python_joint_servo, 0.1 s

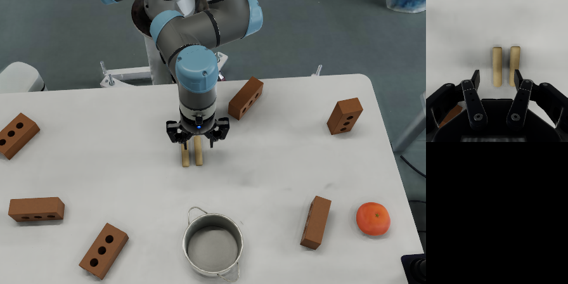R joints 140 -103 -122 -44 90 23, 406 277 44, 0 0 -100, 47 -88 0, 59. Camera 842 485 973, -43 -17 -88, -40 92 2
arm.servo_j([2.443, -1.798, -2.130, -0.774, 1.578, 0.396])
arm.gripper.move(0.059)

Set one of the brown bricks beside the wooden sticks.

arm.servo_j([2.482, -1.885, -1.975, -0.846, 1.572, 0.502])
